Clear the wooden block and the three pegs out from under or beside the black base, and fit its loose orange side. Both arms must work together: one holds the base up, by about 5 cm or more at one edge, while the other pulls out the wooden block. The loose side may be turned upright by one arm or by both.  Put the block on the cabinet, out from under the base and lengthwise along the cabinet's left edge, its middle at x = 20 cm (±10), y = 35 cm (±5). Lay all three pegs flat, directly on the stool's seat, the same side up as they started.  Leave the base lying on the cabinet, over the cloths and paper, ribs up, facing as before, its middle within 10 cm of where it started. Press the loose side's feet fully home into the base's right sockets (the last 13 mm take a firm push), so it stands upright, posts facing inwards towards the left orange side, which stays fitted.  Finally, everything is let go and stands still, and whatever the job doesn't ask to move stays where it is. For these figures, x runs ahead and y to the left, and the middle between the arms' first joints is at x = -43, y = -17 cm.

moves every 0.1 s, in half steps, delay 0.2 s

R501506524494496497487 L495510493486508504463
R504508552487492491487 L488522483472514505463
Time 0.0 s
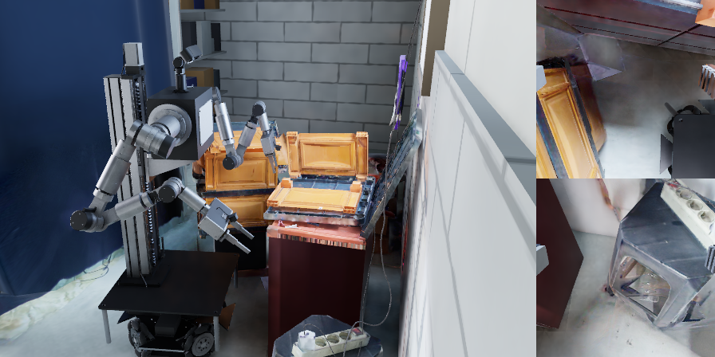C520 R487683599577564492490500401092e361660599 L513684796524597498488501401093e464669787

R506516590478486484494 L488534469458522501474
R507522618469480479500 L488544461445530498487
R505526632465476478500 L503534459455526479495
R506524638463476478500 L522520461467516461500
R506522642463474476500 L519508470480508468500
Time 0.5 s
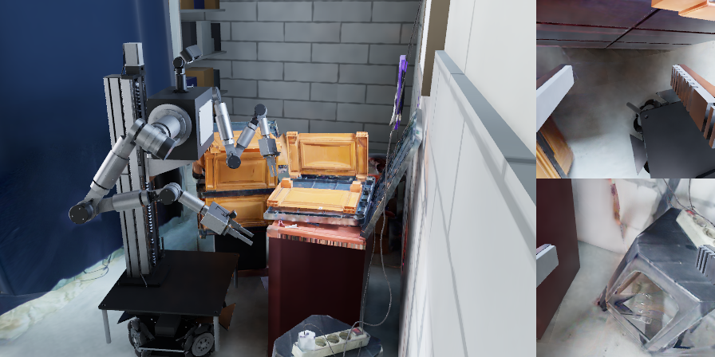C520 R488686615584554490499483401081e353655612 L511691791519592466471472408059e461670787

R508522640463472474500 L516498480490502479500
R506524642463470474500 L509496489497500490500e493496475
R506526640463470476500 Le506494479
R510520642463466472500
R512516642462462470500
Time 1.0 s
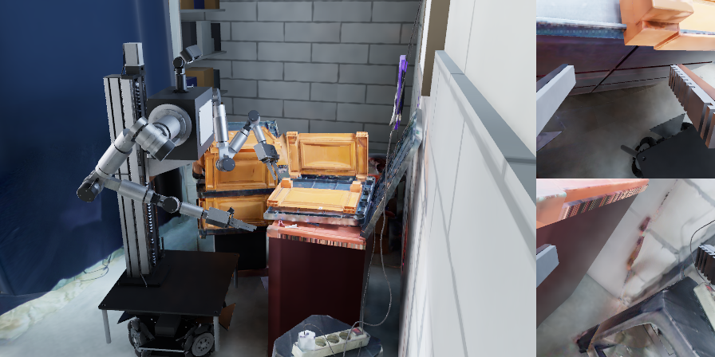C520 R489694651595531497515448416081e349642645 L515693784537578450457466416057e450673782

R519510635462460464500
R521514632459456462500
R526510622459454462500
R527506614459454460500
R526510606461454460500 Le509494487
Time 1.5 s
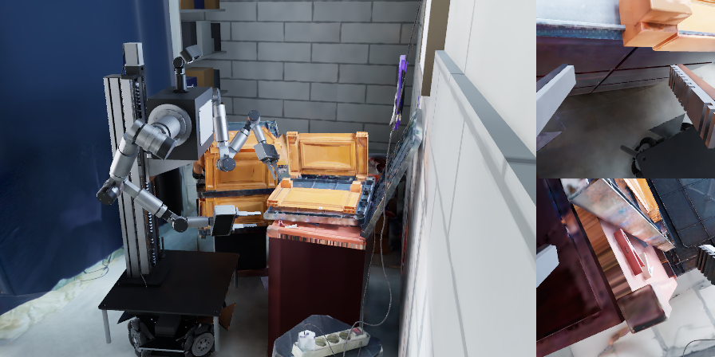C520 R492701690595506529519414453081e365651654 L515693784537578450457466416057e451672781

R530506601461452460500 Le510494485
R527504581466460466500
R522502566473466471500
R514500549482476480500
R512496531488484485500
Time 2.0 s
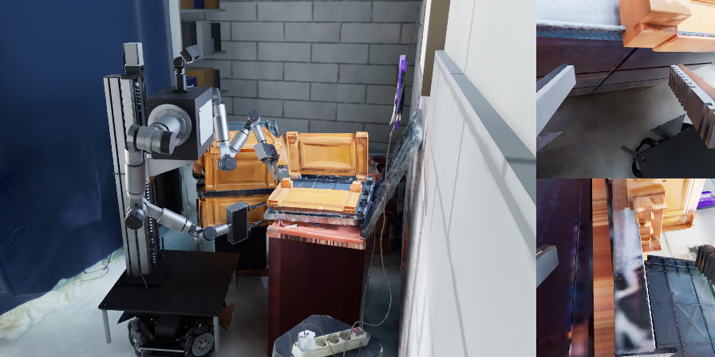C520 R499704715576493565500400490081e385668643 L515693784537578450457467416057e452672779

R504496518495492493500
R499496508
R499494506
R499494506
R499496506
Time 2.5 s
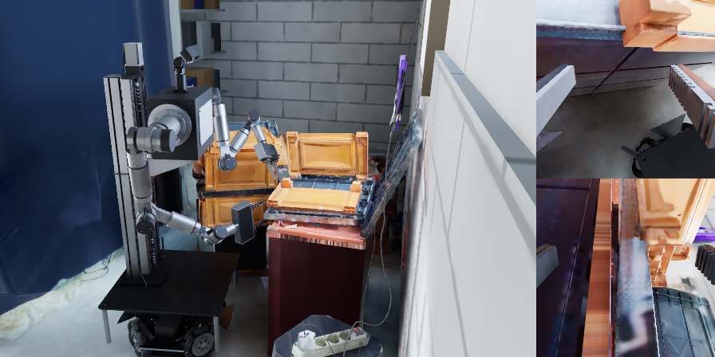C520 R501704720569493572492400497081e393672641 L515693784537578450457467416057e452671779

R499496506
R500496504
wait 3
R512494519
R524490537
R532486551
R537484556
R536486548
R531490539
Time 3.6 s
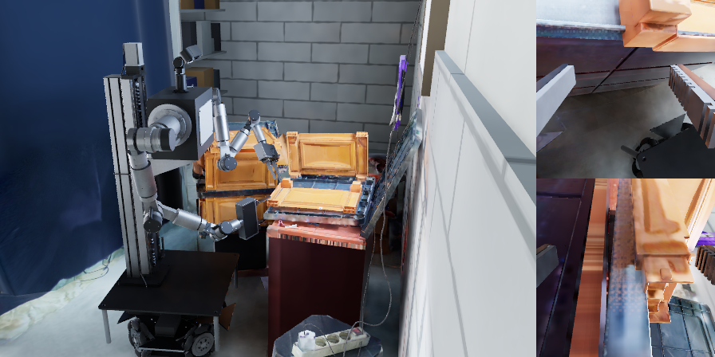C520 R506702729568493573492400498081e399671644 L515693784537578450457467416057e452671779

R528494531
R523496524
R514496513
R504498504
hold
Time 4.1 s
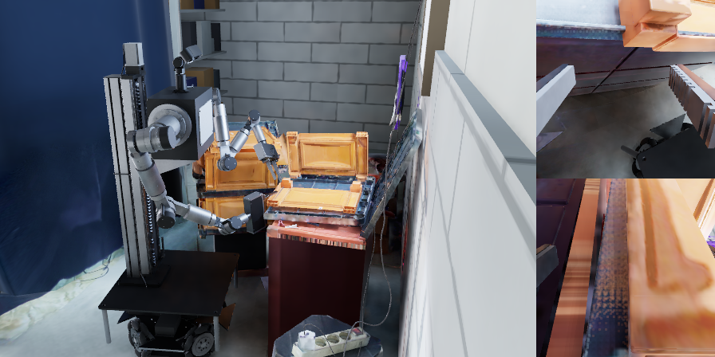C520 R513701737568492573492400497081e408670649 L515693784537578450457467416057e452671779

hold
hold
R500500500500498500460
R500500500500498500460
R500500498500500500460
R500500500500500500460
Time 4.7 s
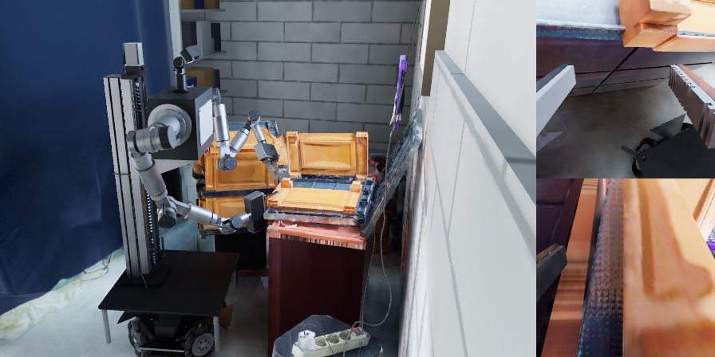C520 R514700738568492573492400497064e409670650 L515693784537578450457467416057e452671779

R500500500500500500460
R500498500500500500460
R500500500500500500460
R500500500500500500460
hold
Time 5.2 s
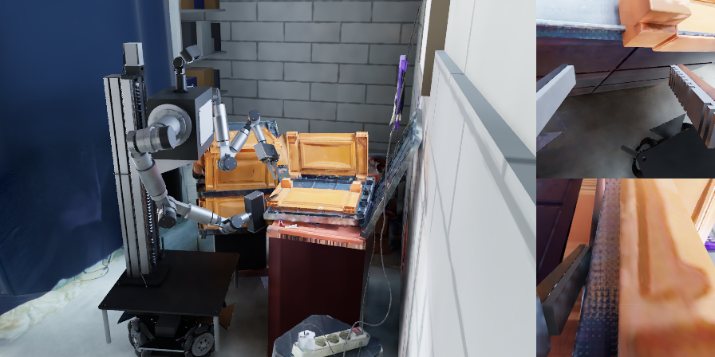C520 R514700738568492573492400497040e408670649 L515693784537578450457467416057e452671778

hold
R500482500503500506490
R500464500503500512490
R500454498503500512490 L517492490498498484500
R500450500504500514490 L534484480497494470500
R502448500504500514490 L536496482497488460500
R506446497504500514490 L537508486500484450500e393482411
R506448497506500513490 L525524491500480450500e379468411
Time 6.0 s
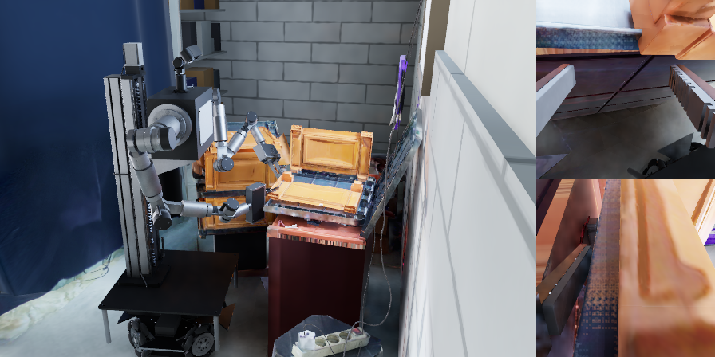C520 R514691738568497573501400495040e402671647 L519691782546573450455471416057e448671775

R506444497503500512490 L522532498498478448500
R508448497504500514490 L515538504499480454500
R512444499503500512490 L511540509499478456500
R510458497501500510490 L507530505499484470500
R506466499501500508490 L505518506498490480500e452502524
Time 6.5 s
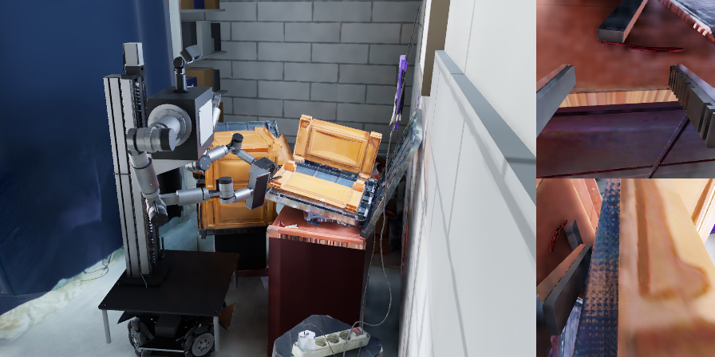C520 R516676736569504573517402489040e398668652 L528697781585537463462495408057e418664757

R502480502 L502506504499496490500e465506524
R500494500e502502498 L496506500
Re503506492
hold
hold
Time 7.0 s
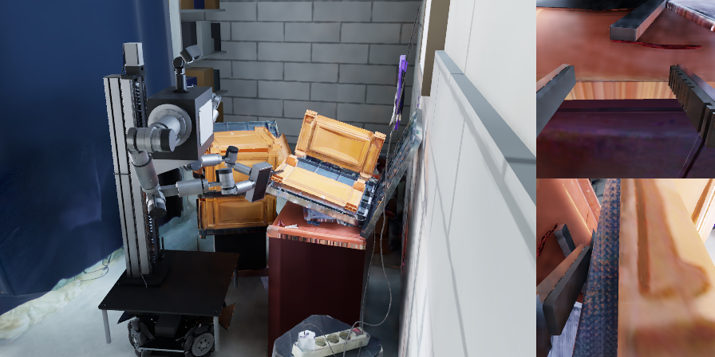C520 R517671736568506573522403487040e396663659 L528702782591527468468498405057e410663758

hold
L519498494504506502500
L539498488508510503500
L562498481509516505500
L582498477507522507500e567542561
L579500483505520507500e566538565
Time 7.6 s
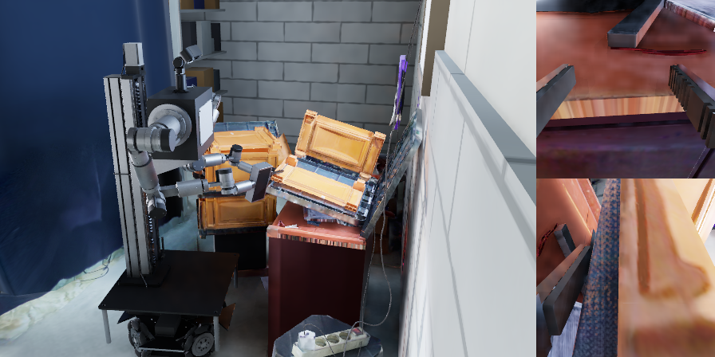C520 R517671736568506573522403487040e396663659 L534701780589529465463501407057e414666761

L569502488503518506500
L551502492500512504500
L534500496500508502500
L516500498
L504500500
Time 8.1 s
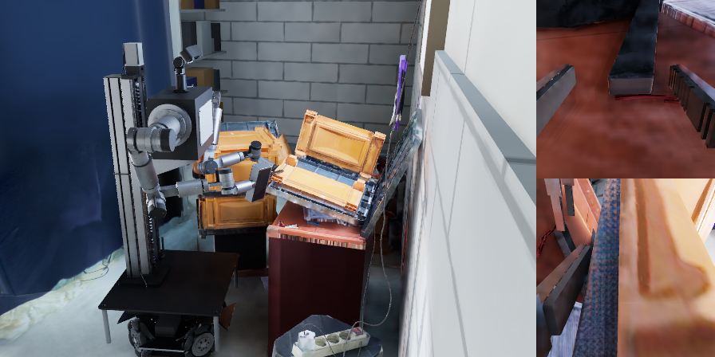C520 R517671736568506573522403487040e396663659 L552701776581534452449500414057e430673773

hold
hold
L510506483500516502500
L518512468500532502500
L523508473500524500500
L522510479500512500500
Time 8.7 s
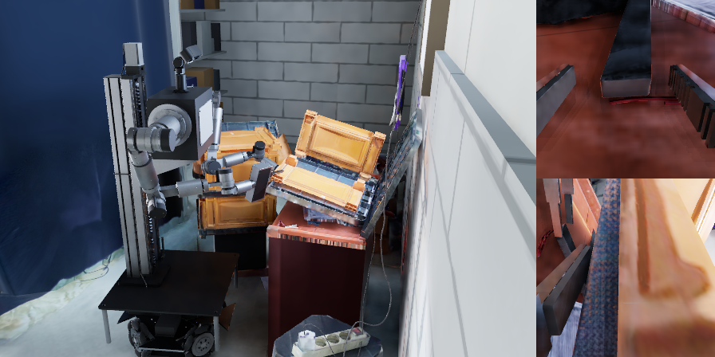C520 R517671736568506573522403487040e396663659 L554703773575536445441499419057e434674778

L513504490
L504498498
hold
hold
L500500500500500500460
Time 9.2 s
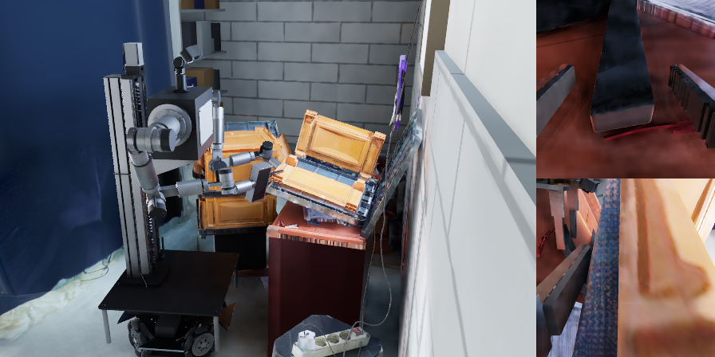C520 R517671736568506573522403488040e396663659 L557704769570536438434500425057e441675785

L500500500500500500460
L500502500500500500460
L500500500500500500467
L500500500500500500471
L500500500500500500471
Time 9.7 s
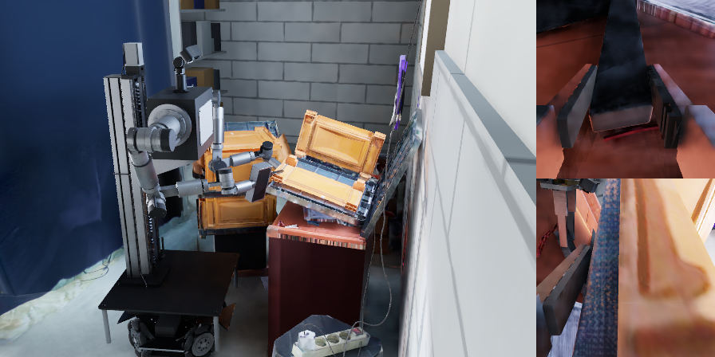C520 R517671736568506573522403488040e396663659 L557704769570536438434500425030e440675784

L500500500500500500471
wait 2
L479492510507494495490
L458482519513486490490
L431478530522480485490
L412468542530474480490
Re505508489 L411464552534474484490
Re507510487 L418466558535476490490
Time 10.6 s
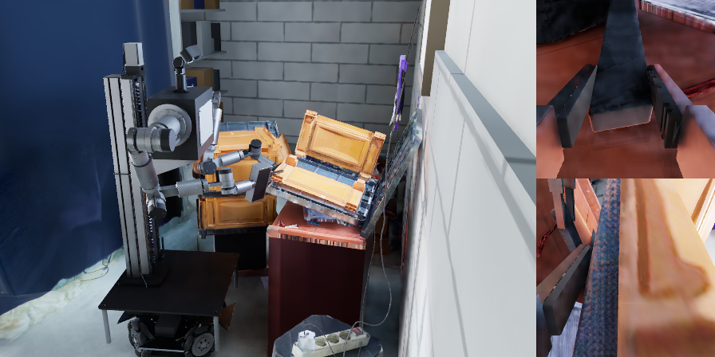C520 R517671736568506573522403488040e396663659 L550700773578536448441513420030e429674776

L448458576532484498490
L476458589529492507490e496516535
L507448596523496511490e541540574
L521454594516498516490
L535448595510494519490
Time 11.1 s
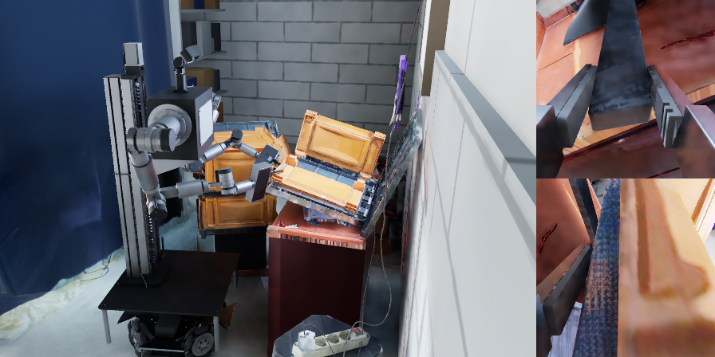C520 R517671736568506573522403488040e397664658 L533689792587542475457542420030e412668766

L541448594506490519490
L553448591502486520490
Re505508489 L558450584499484522490
R496518502499500494490e508522467 L575462572492484519490
R492538503497500488490 L589478558484486516490e621454555
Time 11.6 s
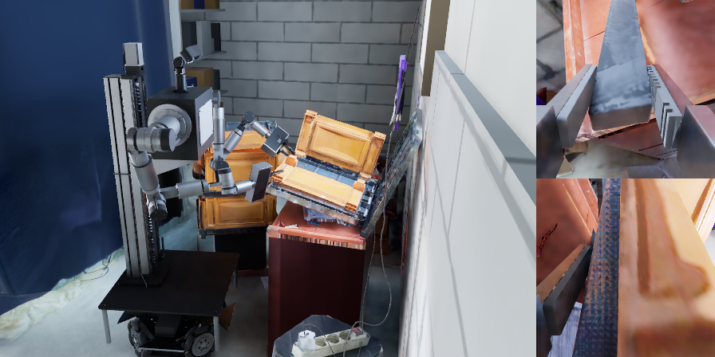C520 R517671736568506573522403488040e397665656 L543676818577562485455536418030e444675793

R490550501497500488490 L598502533477492511490
R490552501494500487490 L602524511474496505490
R494556501494500487490 L582548497473492509490
R496548500495500489490 L556568494472488515490
R500536496497500492490 L530540497483494508490
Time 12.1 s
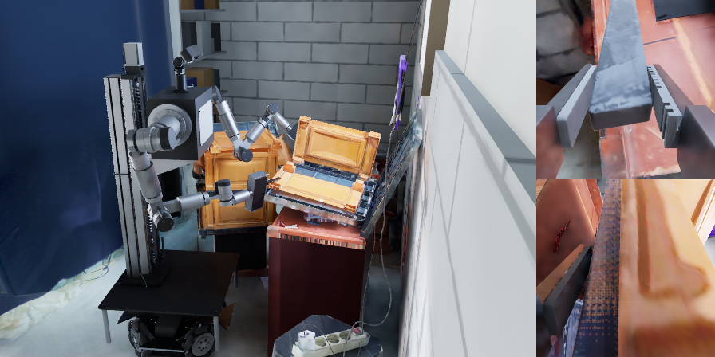C520 R515681737569501573511401491040e403673642 L566678828570568480460515410030e470666805

R498534496496498496490e502500498 L498536496493494509490
R501530492499500494490e443486565 L490528497497494508490
R494534501498500484490e421476602 L485536496497494510490
R491538505500498482490e419470616 L483556492496492517490
R481540514500494480490e425468621 L481566488496490521490
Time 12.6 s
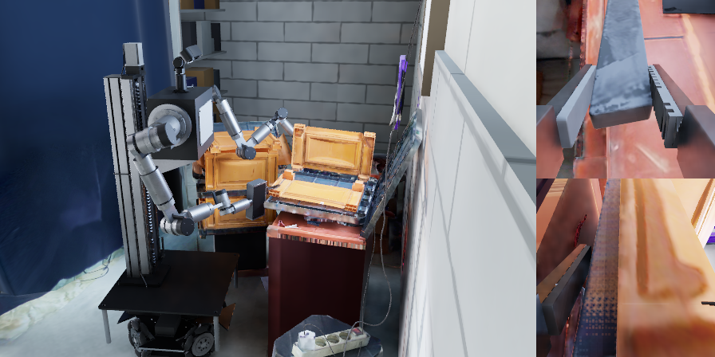C520 R515689737569500572504400496041e417677627 L571688827566571477466501406030e473664804

R471534525500488482490e436466612 L487552489500492516490
R469532528498488486490e449468598 L491546491502496514490
R485524512497494492490e455470584 L495536493501498512490
R498518500497498494490e460472575 L495530493501496510490
R498512500e456474571 L498516496
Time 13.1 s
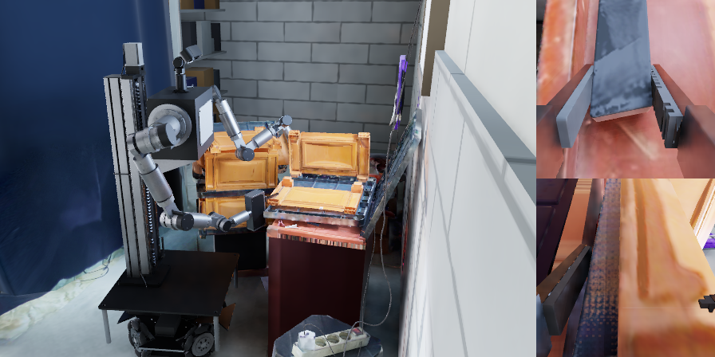C520 R514699737568493573494400496040e415676635 L568702825556580480473495404030e472665801

Re451474568
Re451476568
Re451476568
R498500500500500500522 L500500500500500500514
R500500500500500500522 L500500500500500500513
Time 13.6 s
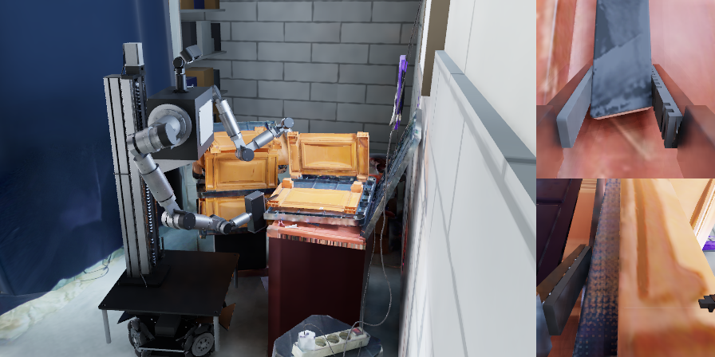C520 R514700737568492573492400497040e416675636 L567705824554582481474494403030e472665800

R500500500502500502518 L500500500500500500510
R500500498502500502505
hold
hold
hold
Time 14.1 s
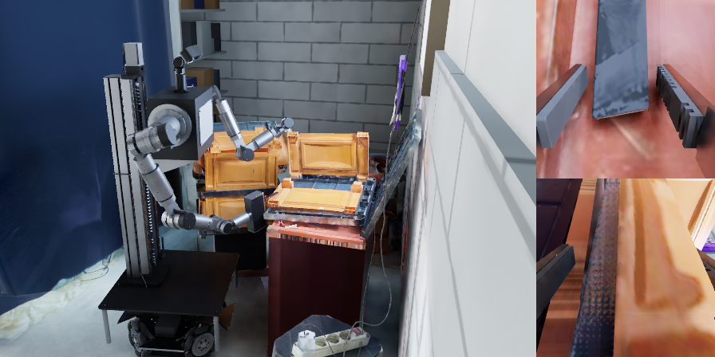C520 R514700738567492573491400497061e416676635 L567705824554582481474494403042e472665800

R484496482515500504500 L487480512502500504500
R468494463529498509500 L473458525503500506500
R446492434548498513500 L450426540509502507500
R429488409562498517500e476512448 L431402552513502509500
R424486398565498521500e467510455 L412404538523518503500
R423490390565500523500 L396408520528536497500
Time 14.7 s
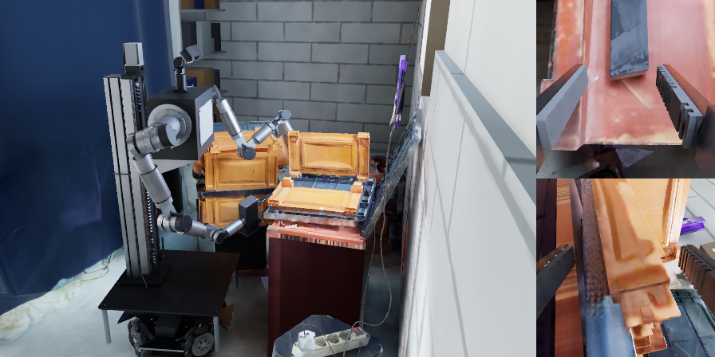C520 R505697728568476570499405469061e412677630 L558694830549586484473497404042e474664804

R421490388561502521500 L383462477528550503500
R425488386557504522500 L377508444528558513500
R430492381549508523500 L388550418522552520500
R434492379541510524500e404486457 L405570410516540518500
R441494374537512528500e391474448 L425590404508524513500
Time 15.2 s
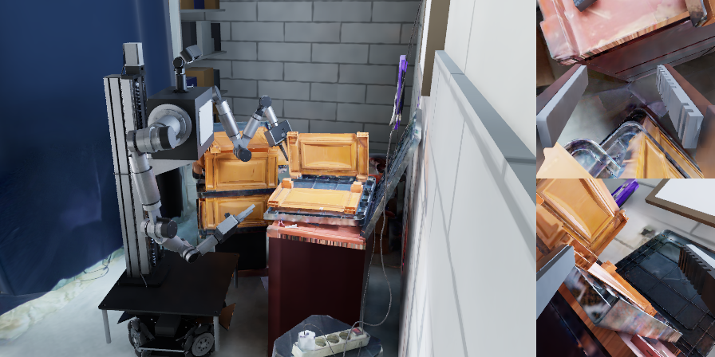C520 R487694701574457551514436425061e400678622 L532681828541590488442517421042e469666811

R447498373534514530500 L443600404503510510500
R465502383542514535500 L454606399496498504500
R479504400553514540500 L464606395492490501500
R494506426557512540500e428460490 L469590387473480495500
R506508449559510538500e442464501 L475570382458472487500
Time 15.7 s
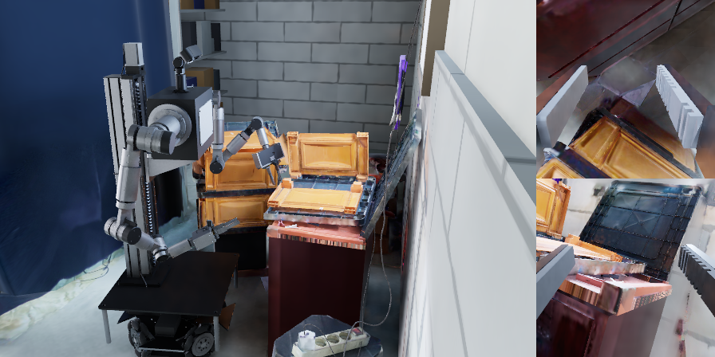C520 R472692666592466522516480403061e373670608 L514707800530594487427515433042e439676795

R510512463559508538500 L480540396450466484500
R515512470560508535500 L483512407442464482500
R522510479563508537500 L491490421439466481500
R527510489561506537500 L494482430441468480500
R540508499552502546500e462468518 L495476436436468487500
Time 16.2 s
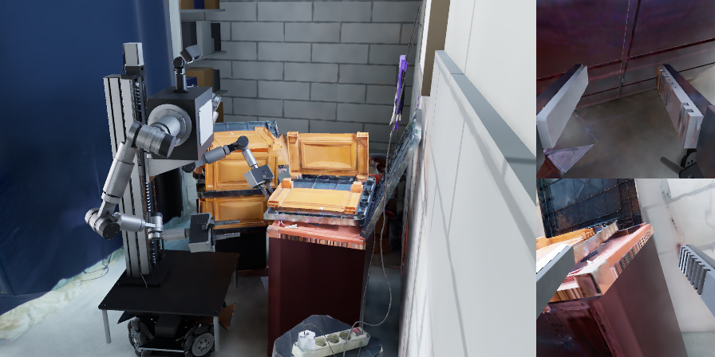C520 R475694654600494502504539408061e359661608 L510718771550577460449489415042e409671774

R549510508540498554500e446446591 L491472443433472494500
R529500509528498531500 L495482470463486496500e464490518
R522490485512506513500 L493484473462490504500e476500533
R528500485500504516500 L496488478470494503500
R524496519506492521500e570576385 L499496494490498501500
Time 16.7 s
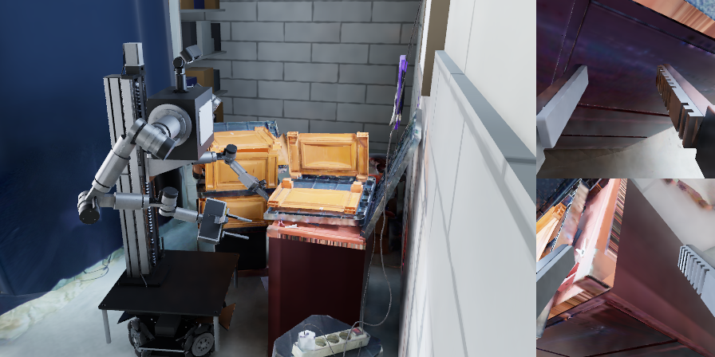C520 R485696653596529504483566427061e351654618 L509712757567547442466450421042e395664771

R514500535506486517500e575580363
R533502526501486528500e609582413 L498486478470496503500
R535500522500486532500 L498486480470496503500
R549490543493474541500 L494482481461498510500
R570492546478466553500 L490472467440500517500
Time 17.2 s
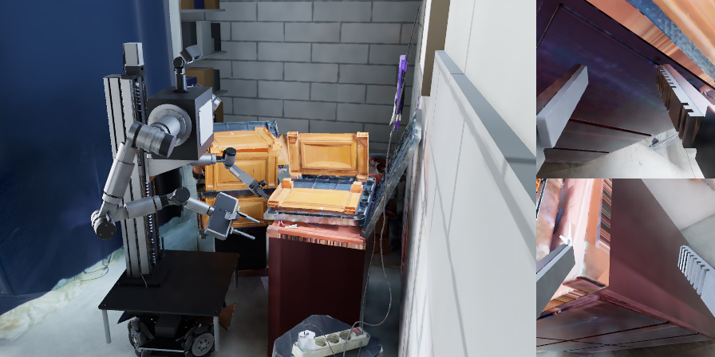C520 R492697656587548510474563426061e369665609 L508710753568536436470434431042e394665775

R579482553472462554500 L490468469434504520500
R579476557469460548500 L491470473436508523500
R576476552467462542500 L492476479446510522500
R573476554465458542500 L492478487456512517500
R565478545466462534500 L495486491471508511500
